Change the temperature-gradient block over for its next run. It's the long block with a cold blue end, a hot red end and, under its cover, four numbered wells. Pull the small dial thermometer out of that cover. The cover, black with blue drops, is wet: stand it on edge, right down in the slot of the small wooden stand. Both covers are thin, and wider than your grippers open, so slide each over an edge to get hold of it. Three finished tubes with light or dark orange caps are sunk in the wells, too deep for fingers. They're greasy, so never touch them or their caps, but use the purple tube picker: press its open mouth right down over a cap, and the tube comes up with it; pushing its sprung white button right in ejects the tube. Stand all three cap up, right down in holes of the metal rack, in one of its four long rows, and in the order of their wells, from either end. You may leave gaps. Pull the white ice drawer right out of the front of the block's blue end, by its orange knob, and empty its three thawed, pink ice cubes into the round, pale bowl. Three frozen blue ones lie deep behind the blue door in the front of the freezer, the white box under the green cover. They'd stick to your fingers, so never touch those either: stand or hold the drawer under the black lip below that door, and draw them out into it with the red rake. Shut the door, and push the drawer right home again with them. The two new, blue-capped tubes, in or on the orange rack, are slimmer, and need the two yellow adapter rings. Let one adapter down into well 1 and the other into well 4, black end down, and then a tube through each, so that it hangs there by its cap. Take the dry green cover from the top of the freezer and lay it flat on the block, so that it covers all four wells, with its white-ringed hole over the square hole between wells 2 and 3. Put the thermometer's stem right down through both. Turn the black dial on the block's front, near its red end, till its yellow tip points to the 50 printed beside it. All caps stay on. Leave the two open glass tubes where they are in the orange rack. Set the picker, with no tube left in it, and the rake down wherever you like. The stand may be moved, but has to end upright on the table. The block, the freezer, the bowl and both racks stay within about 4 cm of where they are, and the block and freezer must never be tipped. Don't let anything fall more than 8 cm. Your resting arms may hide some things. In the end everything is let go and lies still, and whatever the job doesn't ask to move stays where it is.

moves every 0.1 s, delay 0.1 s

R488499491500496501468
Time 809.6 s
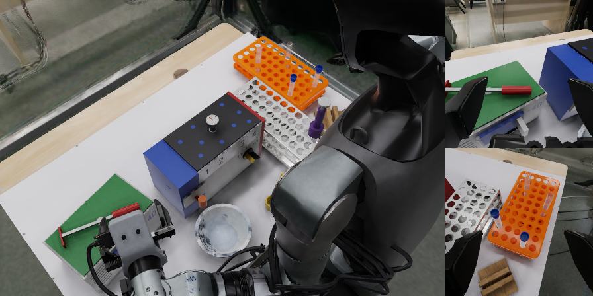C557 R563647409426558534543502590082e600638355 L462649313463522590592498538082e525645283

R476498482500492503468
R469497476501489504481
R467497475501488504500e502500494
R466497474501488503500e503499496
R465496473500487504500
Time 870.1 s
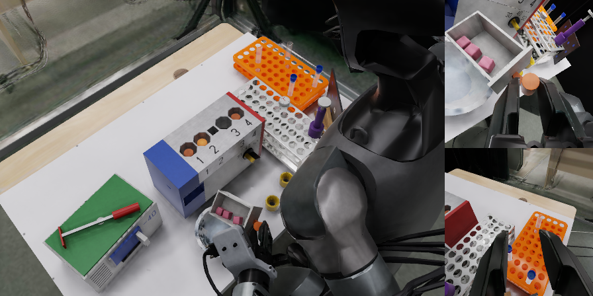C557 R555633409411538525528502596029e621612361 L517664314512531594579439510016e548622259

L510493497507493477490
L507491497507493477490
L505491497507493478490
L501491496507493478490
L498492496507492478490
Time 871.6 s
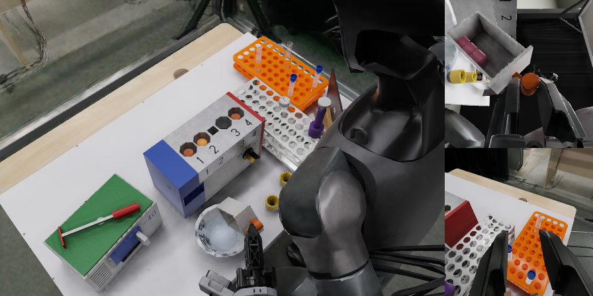C557 R555633409411538525528502596029e621612361 L512659309490493599496400493016e541625258

L490504494508493477490
L491505494508493477490
L492505494507493478490
L493505495506494481490
L494505496505495484490
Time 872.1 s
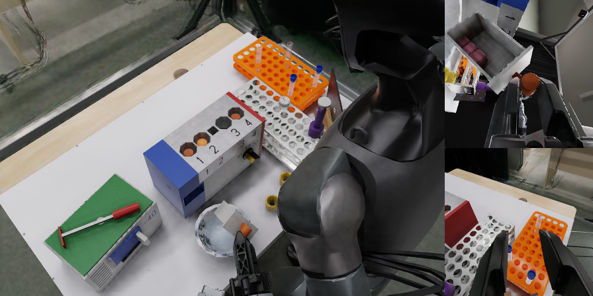C557 R555633409411538525528502596029e621612361 L508661307477487596468407480016e537629260

L495505496505496485490
L495505496505496485490
L495506496505495484490
L497505497504497489490
L499503498502499493490
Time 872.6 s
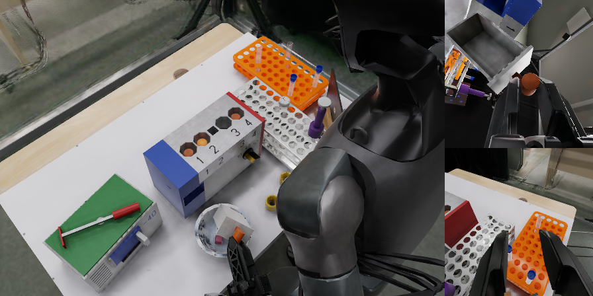C557 R555633409411538525528502596029e621612361 L506663306467486593453417471016e534631261

L501502499500500497490
L502502500
L502501500
hold
hold
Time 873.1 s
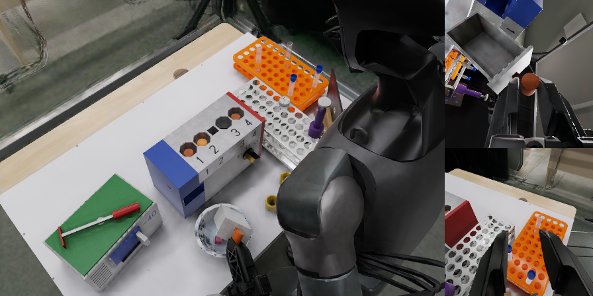C557 R555633409411538525528502596029e621612361 L506663306466486593450419470016e534631261

hold
hold
L500490499500501501490
L499479499499502504490
L496478499497503511490
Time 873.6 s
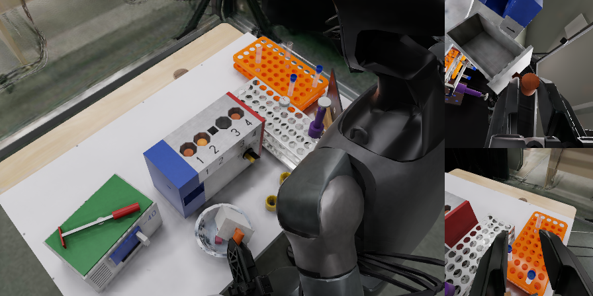C557 R555633409411538525528502596029e621612361 L506662305467487593450418471016e534630260

L493483500495505517490
L493491499493506521490
L494495498491506522490
L496498496491506522490
L495498495491506523490
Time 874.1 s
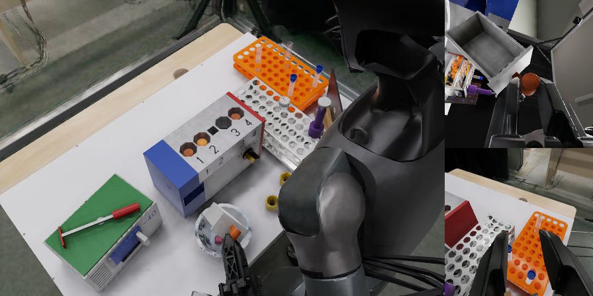C557 R555633409411538525528502596029e621612361 L504656304476488596470406481016e535626257

L495500494490506523490
L495502493490506523490
L495503492490506522490
L495504492489506522490
L495506491489506522490
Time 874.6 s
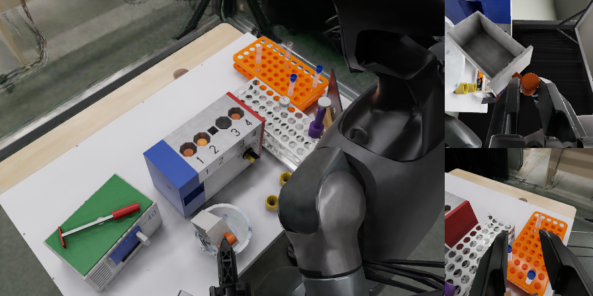C557 R555633409411538525528502596030e621612361 L501656301487496599500400496016e534623255

L495506491489506523490
L494508490489507523490e495491495
L494509490488507522490e495491495
L495511490488507522490
L495513490488506521490
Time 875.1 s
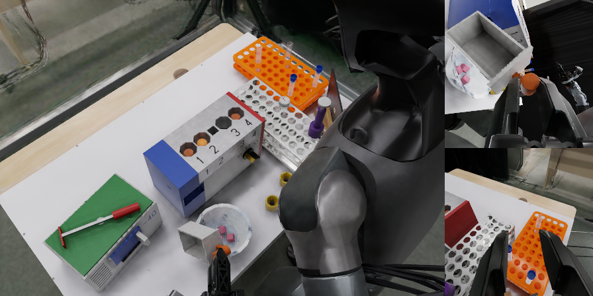C557 R555633409411538525528502596029e621612361 L498658297494509599531406511016e533620253

L494513489488506522490
L493514489488506522490
L492515488488507522490
L492516488487507521490e496498499
L491517489488507522490e495498499
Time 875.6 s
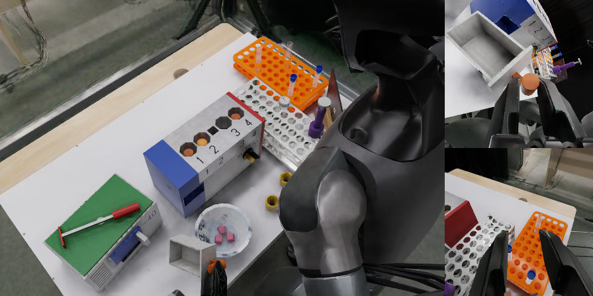C557 R555633409411538525528502596029e621612361 L496663294497524597558422521016e533620253

L491518490488507522490
L491519490488508521490
L490519492488508521490
L490520492488508521490
L490520493488509521490
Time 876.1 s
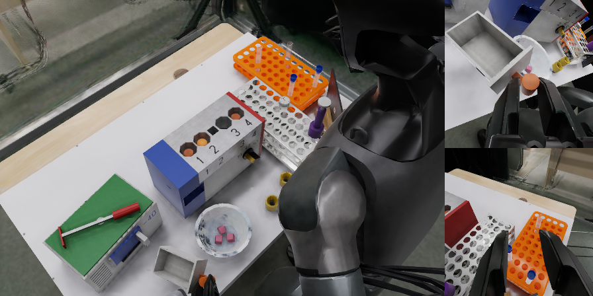C557 R555633409411538525528502596030e621612361 L492669290497539592581447526016e531621254

L489521494488509521490
L488522495489509521490
L488521496490509520490
L489519497491508518490
L491516497492507514490
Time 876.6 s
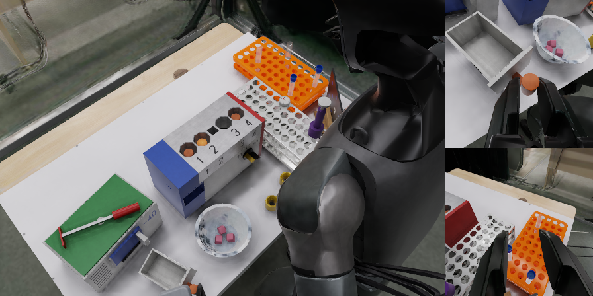C557 R555633409411538525528502596030e621612361 L487677289493551586595477521016e529626257

L493513499494506511490
L494510500495505509490
L494508500496504508490
L494508501496504508490
L494508501497504508490
